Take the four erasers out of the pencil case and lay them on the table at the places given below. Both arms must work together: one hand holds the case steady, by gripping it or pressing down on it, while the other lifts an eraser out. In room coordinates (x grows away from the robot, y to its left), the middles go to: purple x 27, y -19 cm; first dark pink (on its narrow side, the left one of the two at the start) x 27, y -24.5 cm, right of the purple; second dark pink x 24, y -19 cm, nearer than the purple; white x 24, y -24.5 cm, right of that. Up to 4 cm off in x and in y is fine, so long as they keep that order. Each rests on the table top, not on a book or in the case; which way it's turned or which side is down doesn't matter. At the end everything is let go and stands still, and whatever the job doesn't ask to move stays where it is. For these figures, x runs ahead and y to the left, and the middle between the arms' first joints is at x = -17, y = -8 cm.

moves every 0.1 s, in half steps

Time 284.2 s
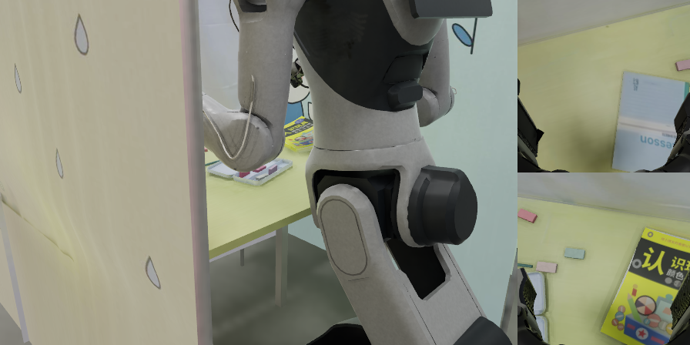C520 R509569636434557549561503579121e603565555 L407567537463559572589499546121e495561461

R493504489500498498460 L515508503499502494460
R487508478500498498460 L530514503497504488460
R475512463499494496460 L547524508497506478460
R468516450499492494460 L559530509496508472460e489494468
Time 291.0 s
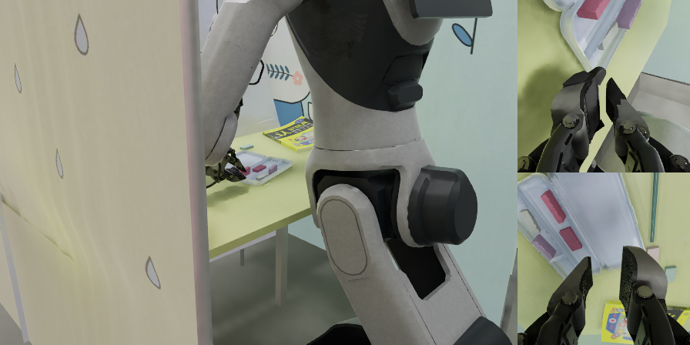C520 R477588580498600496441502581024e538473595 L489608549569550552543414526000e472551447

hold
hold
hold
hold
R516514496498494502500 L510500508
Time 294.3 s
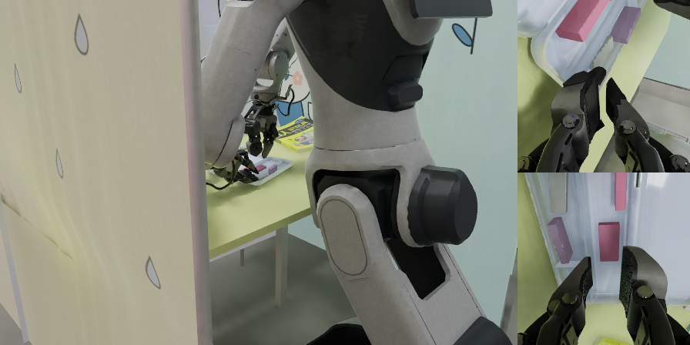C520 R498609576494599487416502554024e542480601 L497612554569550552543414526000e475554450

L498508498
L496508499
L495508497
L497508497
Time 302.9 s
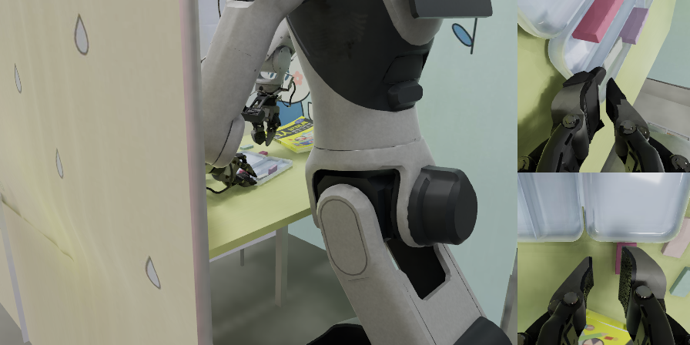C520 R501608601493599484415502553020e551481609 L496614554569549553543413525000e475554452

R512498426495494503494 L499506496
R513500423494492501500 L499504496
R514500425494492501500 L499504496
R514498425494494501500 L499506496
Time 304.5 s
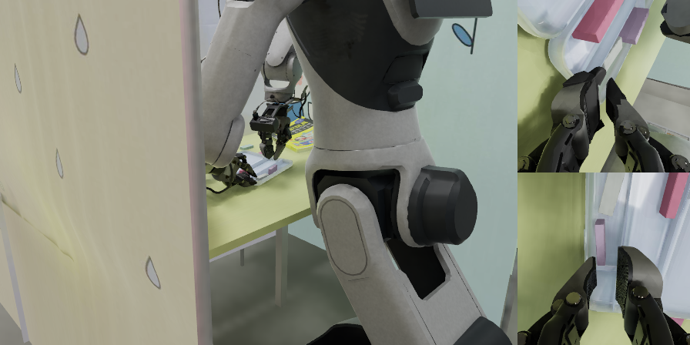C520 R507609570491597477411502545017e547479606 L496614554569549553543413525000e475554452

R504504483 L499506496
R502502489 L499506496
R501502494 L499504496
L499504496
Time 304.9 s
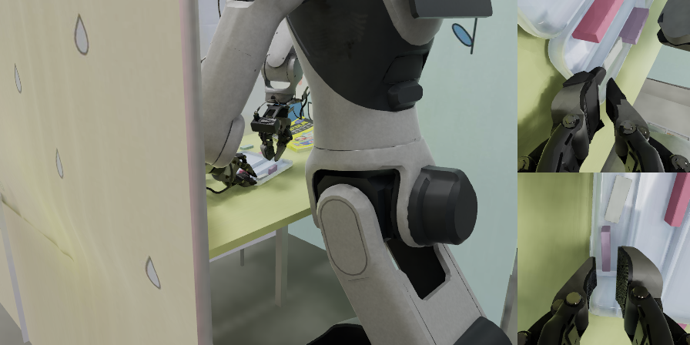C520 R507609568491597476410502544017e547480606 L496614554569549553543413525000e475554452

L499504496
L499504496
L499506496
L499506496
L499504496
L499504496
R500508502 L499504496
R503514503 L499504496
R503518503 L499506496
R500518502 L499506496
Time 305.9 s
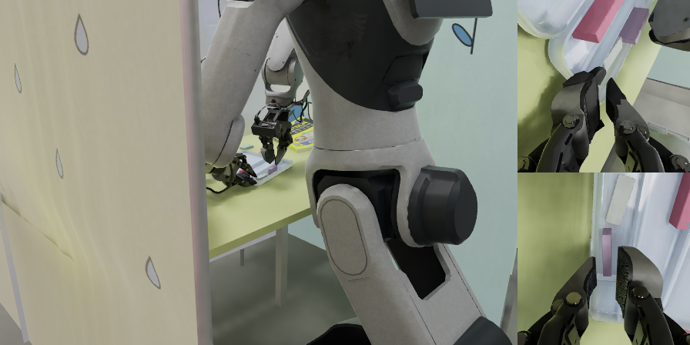C520 R507611569491597476410502544017e547482606 L496614554569549553543413525000e475554452

R500516500 L499504496
R500512500 L499504496
R502508502500498500484 L499504496
R500504502502498500484 L499504496
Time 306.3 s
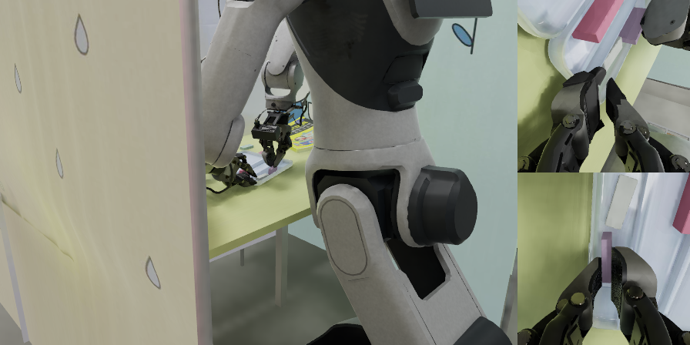C520 R507614568491597476410502543007e546484606 L496614554569549553543413525000e475554452

R500500502502500500494 L499506496
R500500502500500500494 L499506496
R500500502500500500494 L499504496
R500492502 L499504496
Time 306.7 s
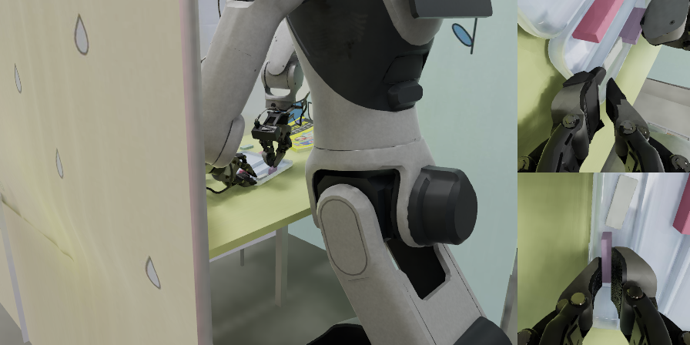C520 R507614569491597476410502543007e546483605 L496614554569549553543413525000e475554452

R500482502 L499504496
R500464500 L499504496
R498450500 L499504496
R496464501 L499504496
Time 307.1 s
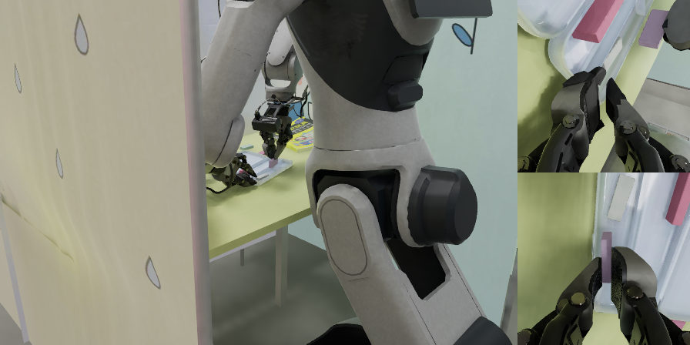C520 R507607569491597477410502543007e547478606 L496614554569549553543413525000e475554452

R498486502 L499504496
L499504496
L499504496
L499504496
L499504496
L499504496
L499504496
R493498522500502500494 L499504496
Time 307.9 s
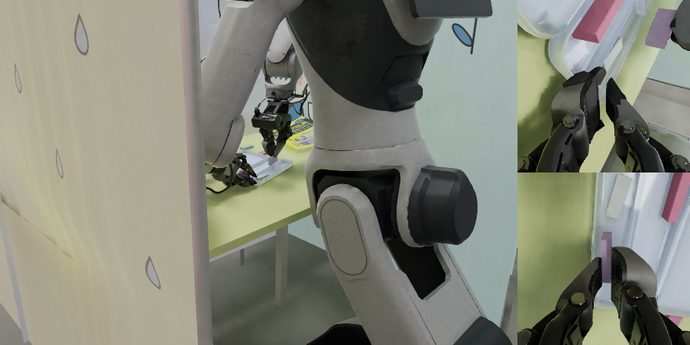C520 R507606569491597476410503543007e548477606 L496614554569549553543413525000e475554452

R486496546500504500494 L499504496
R479496568500506502494 L499504496
R478496573500508502494 L499504496
R478496575502508502494 L499504496
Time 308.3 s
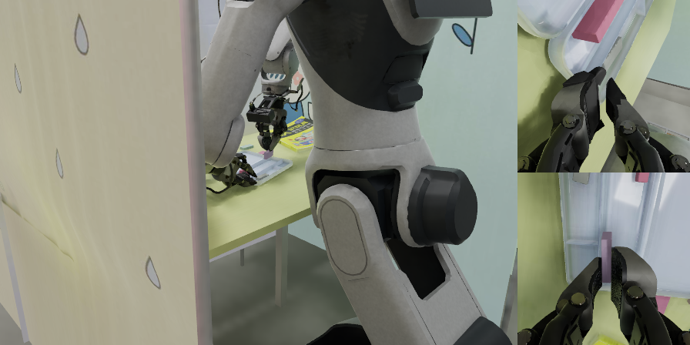C520 R504605581490597476412503547007e551477608 L496614554569549553543413525000e475554452

R478496575502506502494 L499504496
R478498575500506500494 L499504496
R478500575500506500494 L499504496
R478502575502506502494 L499504496
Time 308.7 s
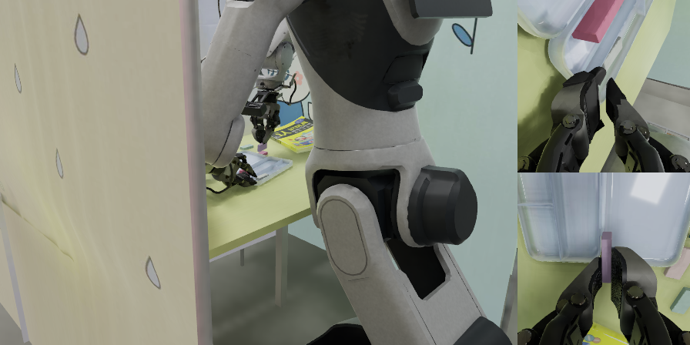C520 R500605596489597477413502550007e553479610 L496614554569549553543413525000e475554452

R480502574502508502494 L499504496
R482502572500508500494 L499504496
R480502572 L499504496
R483524559502504502494 L499504496
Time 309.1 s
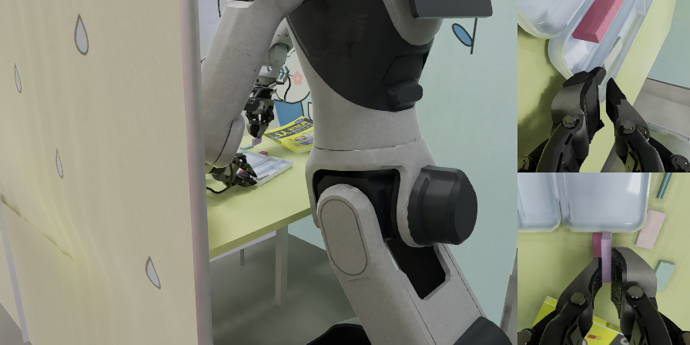C520 R495605610488597477415502553007e553483611 L496614554569549553543413525000e475554452

R487542544 L499504496
R498536519 L499504496
R499526506 L499504496
R498524500 L499504496
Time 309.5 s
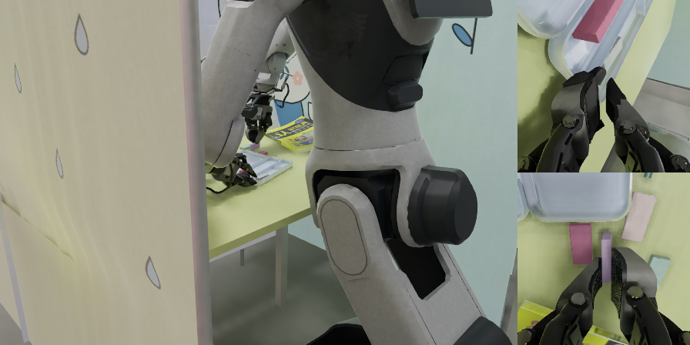C520 R494611614487597478416501554007e552489611 L496614554569549553543413525000e475554452

R500522498 L499504496
R502516498 L499504496
R500508498 L499504496
R498506498 L499504496
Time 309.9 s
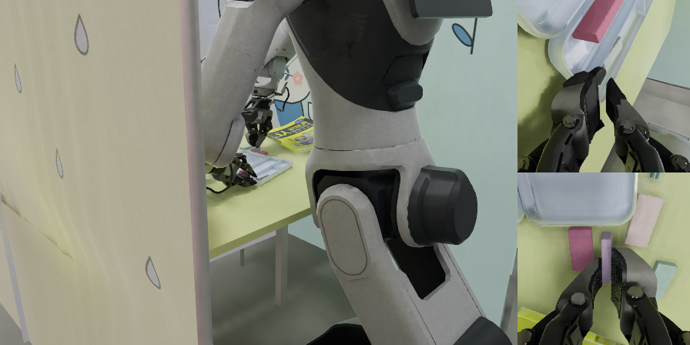C520 R495614614488597478416502554007e551492611 L496614554569549553543413525000e475554452

R498504500500500500514 L499504496
R500502498500500500510 L499504496
R500502498500500500507 L499504496
L499504496
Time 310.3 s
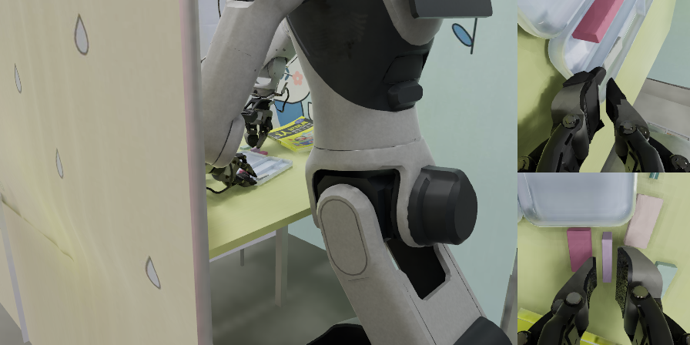C520 R495614614488597478416502554016e551492610 L496614554569549553543413525000e475554452

L499504496
L499504496
R500490500 L499504496
R500478500 L499504496
R498470502 L499504496
R498468502 L499504496
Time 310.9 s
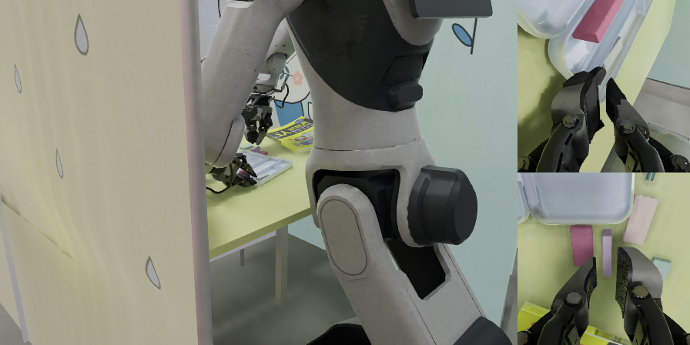C520 R494610614488597478416502554016e551489611 L496614554569549553543413525000e475554452

R500480502 L499504496
R500492500 L499504496
L499504496
L499504496
L499504496
L499504496
L499504496
L499504496
R503498477498502500500 L499504496
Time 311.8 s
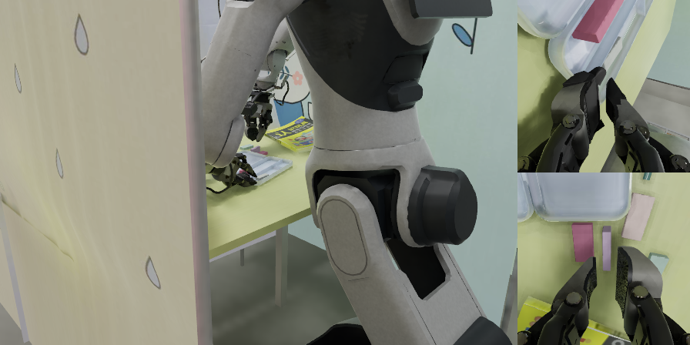C520 R495608613487597478416501554016e552487611 L496614554569549553543413525000e475554452

R504498454498504500500 L499504496
R506498435496506501500 L499504496
R508498426496506501500 L499504496
R509500424497506503500 L499504496
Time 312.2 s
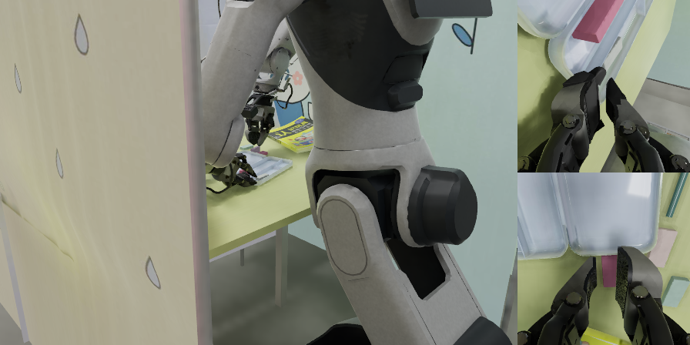C520 R496608601485596477419502559016e552484610 L496614554569549553543413525000e475554452

R507500424497504503500 L499504496
R509498424496504501500 L499504496
R507498424496506501500 L499504496
R507498424496506501500 L499504496
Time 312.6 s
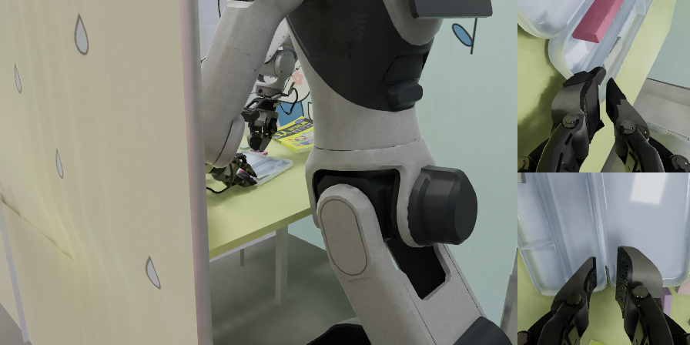C520 R497608586482595476422502563016e552482610 L496614554569549553543413525000e475554452

R509498424496504501500 L499504496
R509498424496504501500 L499504496
R508500428496504501500 L499504496
R505500452 L499504496
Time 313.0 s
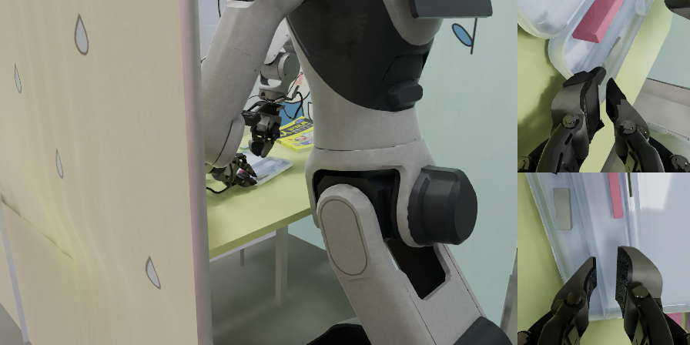C520 R498608573481595474425502566016e550482609 L496614554569549553543413525000e475554452

R505502460498502500500 L499504496
R504502462 L499504496
R507504457498502500500 L499504496
R505502466 L499504496
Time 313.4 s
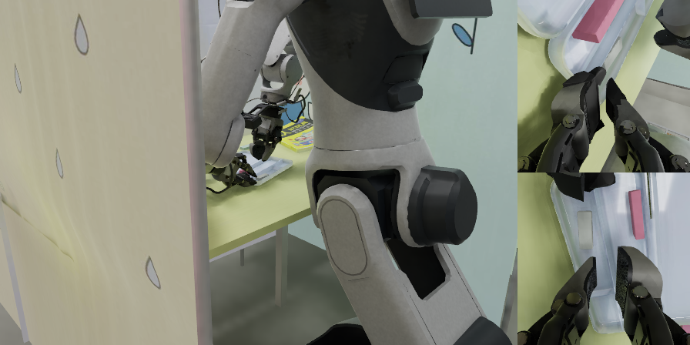C520 R499608566479594474426502568016e549483608 L496614554569549553543413525000e475554452

R505502476 L499504496
R502504483 L499504496
R503508485500502500500 L499504496
R502508483 L499504496
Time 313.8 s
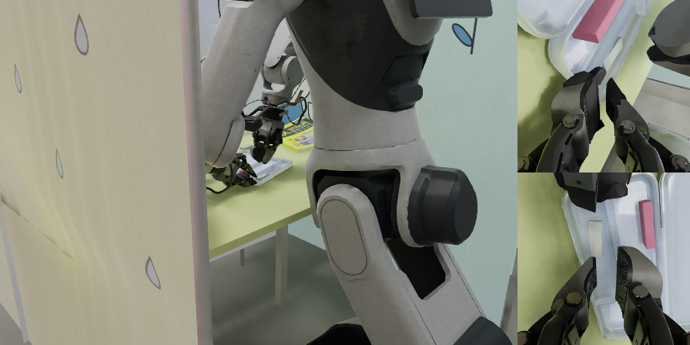C520 R499609563479594475427502568016e548484607 L496614554569549553543413525000e475554452

R504508483 L499504496
R502508483 L499504496
R503508485 L499504496
R502506489 L499504496
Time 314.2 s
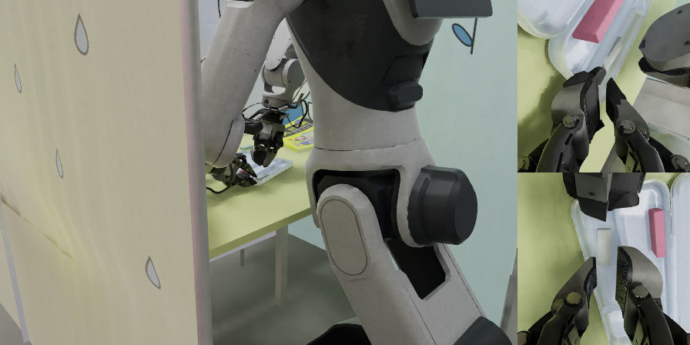C520 R499610560479594474427502568016e547485607 L496614554569549553543413525000e475554452

R501502496 L499504496
L499504496
L499504496
L499504496
L499504496
L499504496
L499504496
L499504496
R500510498 L499504496
R501520496498500502500 L499504496
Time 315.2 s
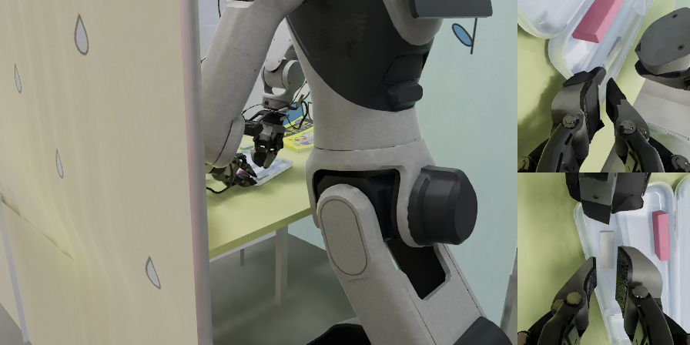C520 R499611559479594474427502568016e546486606 L496614554569549553543413525000e475554452

R502522498 L499504496
R504522501 L499504496
R500518502 L499504496
R500516502 L499504496
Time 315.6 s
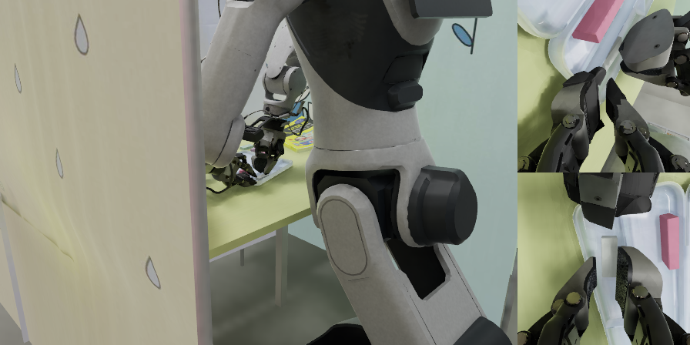C520 R500615559478594474427502568016e546489606 L496614554569549553543413525000e475554452

R500512502 L499504496
R500512502 L499504496
R500508500500500500484 L499504496
R500504500500500500484 L499504496
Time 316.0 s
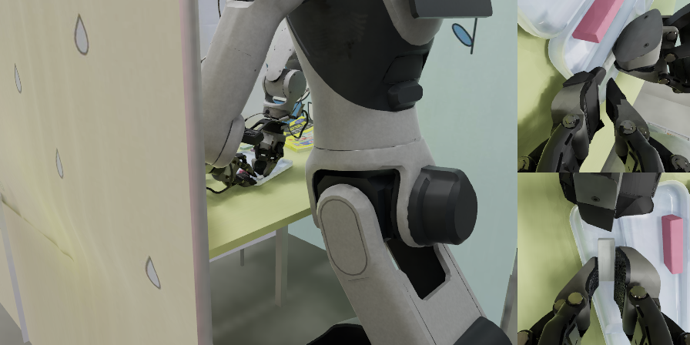C520 R500616559478594474427502568013e545491606 L496614554569549553543413525000e475554452

R500502500500500500488 L499504496
R500502500500500500488 L499504496
R500502500500500500488 L499504496
R500492502 L499504496
R500484502 L499504496
R498464502 L499504496
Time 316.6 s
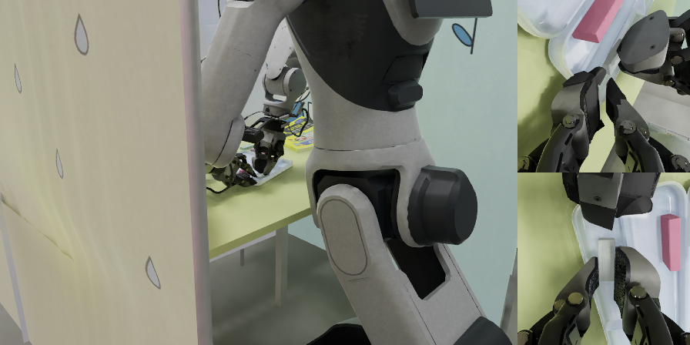C520 R500614559478594474427502568013e546489606 L496614554569549553543413525000e475554452

R498450502 L499504496
R497466503 L499504496
R498488502 L499504496
L499504496
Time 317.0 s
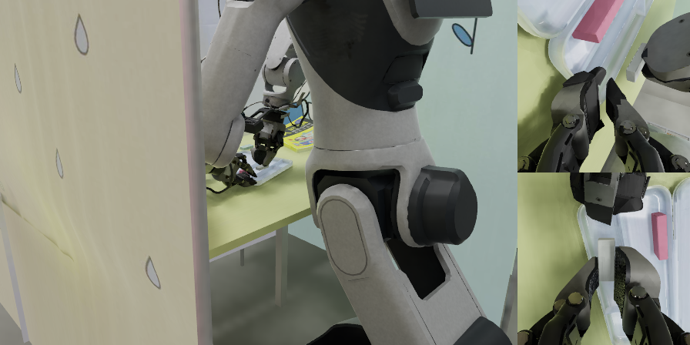C520 R500609559478594473427502568013e547485607 L496614554569549553543413525000e475554452

L499504496
L499504496
L499504496
L499504496
L499504496
R505498523 L499504496
R509498547502498500490 L499504496
R511498567502496500490 L499504496
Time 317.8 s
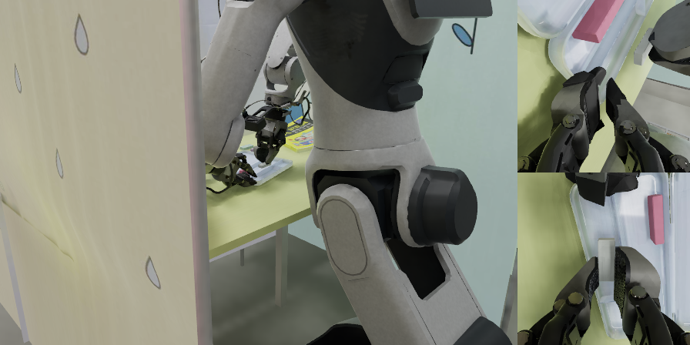C520 R502609564479594473426503567013e550483608 L496614554569549553543413525000e475554452

R511498573 L499504496
R512498579502498502490 L499504496
R512498577 L499504496
R512500577502498500490 L499504496
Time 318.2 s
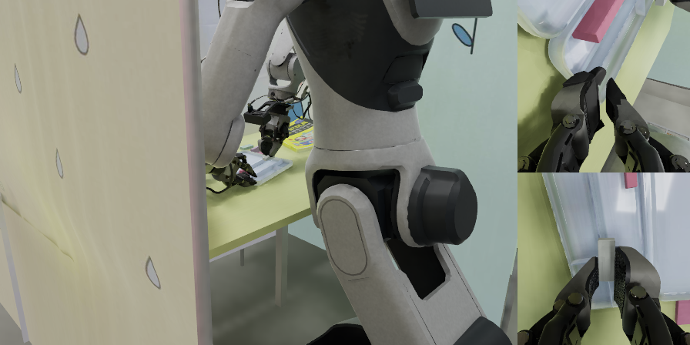C520 R504608579480594473424502565013e555481612 L496614554569549553543413525000e475554452

R514500577 L499504496
R512500577500498500490 L499504496
R514500577500496500490 L499504496
R512500579 L499504496
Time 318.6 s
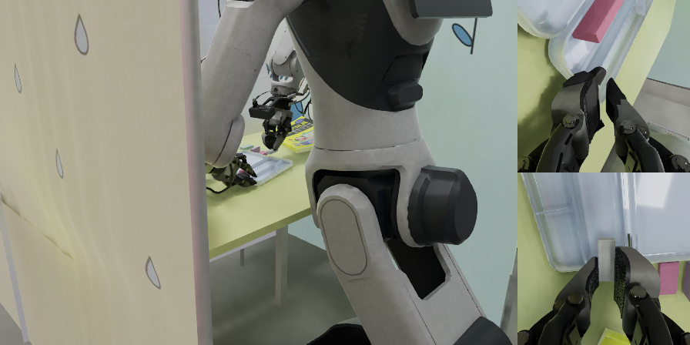C520 R507608593481594472422503562013e560481614 L496614554569549553543413525000e475554452

R514500577502498502490 L499504496
R514502577502496502490 L499504496
R514502577 L499504496
R512516569 L499504496
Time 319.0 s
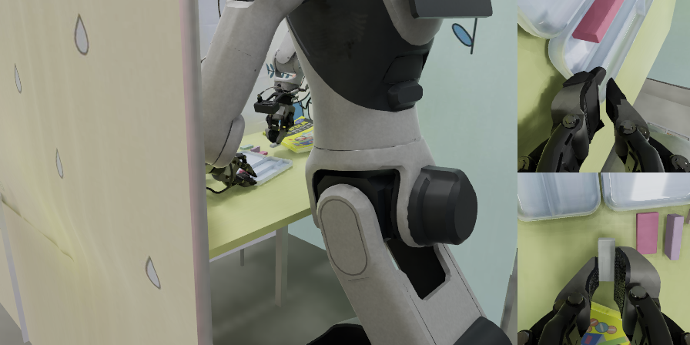C520 R510609608481594472420502561013e563482616 L496614554569549553543413525000e475554452

R512530561502498500490 L499504496
R510524533 L499504496
R505522511 L499504496
R500526500 L499504496
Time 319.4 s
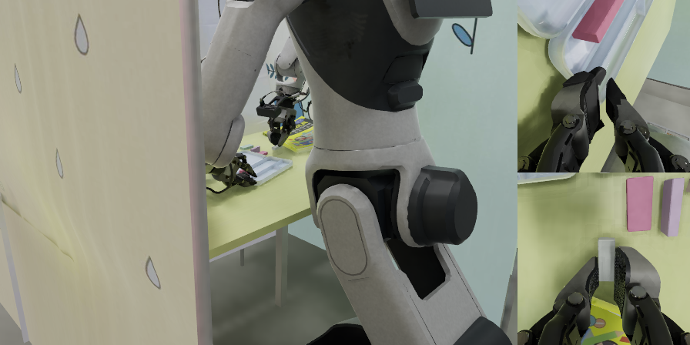C520 R512613615482594473420502560013e563486617 L496614554569549553543413525000e475554452

R500524500 L499504496
R500514498 L499504496
R498508498 L499504496
R498506498 L499504496
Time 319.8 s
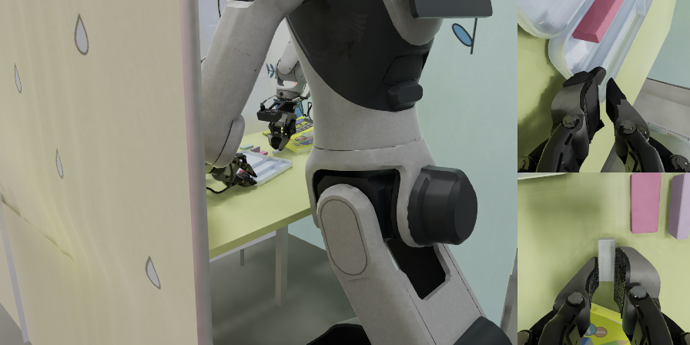C520 R512616615482594473420502560013e562489617 L496614554569549553543413525000e475554452

R498504498500500500514 L499504496
R498502498500500500507 L499504496
R496500499 L499504496
R496500499 L499504496
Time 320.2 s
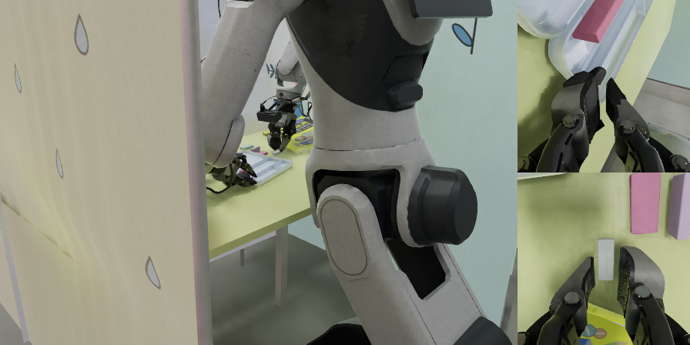C520 R512616615482594473420502560020e562489617 L496614554569549553543413525000e475554452

R498502498 L499504496
R500502498 L499504496
R500490498 L499504496
R498478498 L499504496
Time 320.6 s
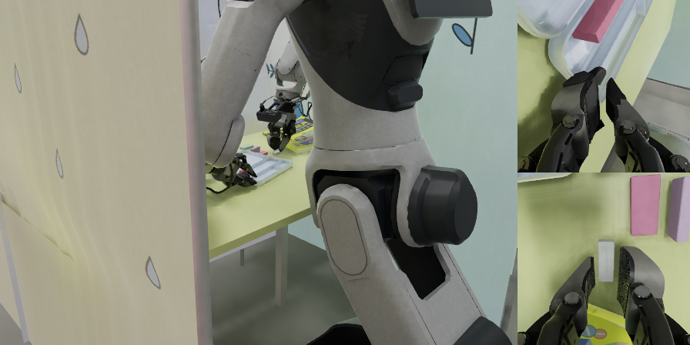C520 R511616614482594473420502560019e562488616 L496614554569549553543413525000e475554452

R498458500 L499504496
R500444502 L499504496
R499462504 L499504496
R501486504 L499504496
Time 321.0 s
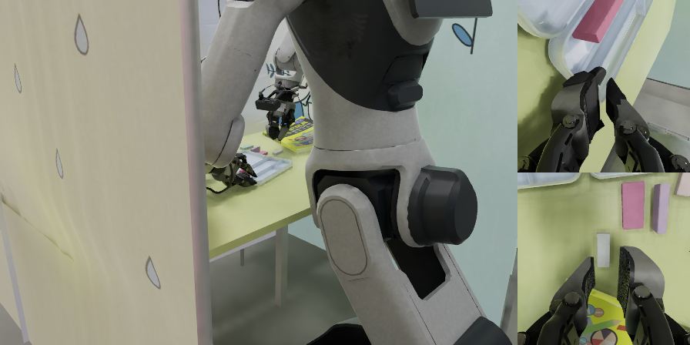C520 R511608614482594473420502560019e564482616 L496614554569549553543413525000e475554452

R504500501 L499504496
L499504496
L499504496
L499504496
L499504496
L499504496
L499504496
L499504496
R489500478 L499504496
R480500455498498502500 L499504496
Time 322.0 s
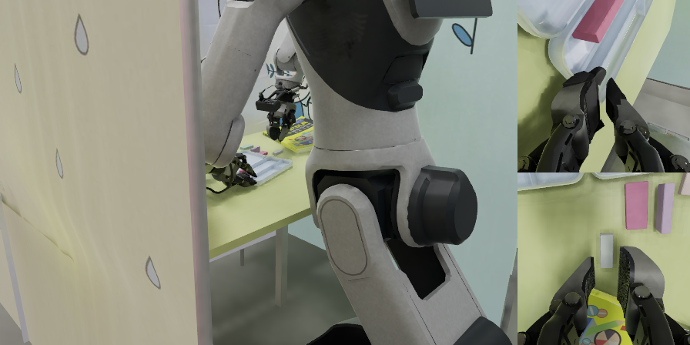C520 R510608612482594473420502560019e563482616 L496614554569549553543413525000e475554451

R469498435497494503500 L499504496
R468498431 L499504496
R465500430498496500500 L499504496
R467500428496494501500 L499504496
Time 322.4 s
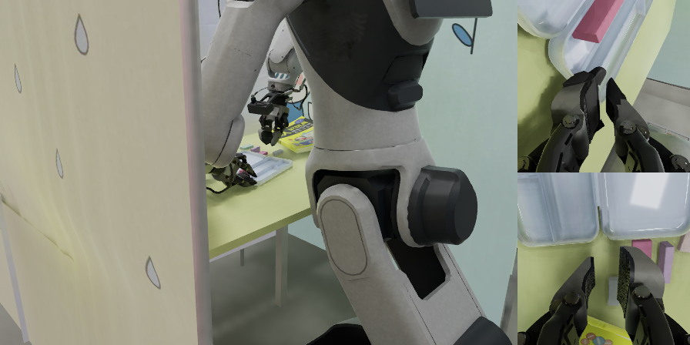C520 R504608600481594471419502559019e559481614 L496614554569549553543413525000e475554451

R467500428497494503500 L499504496
R467500428 L499504496
R469500427498496500500 L499504496
R469500427496494501500 L499504496
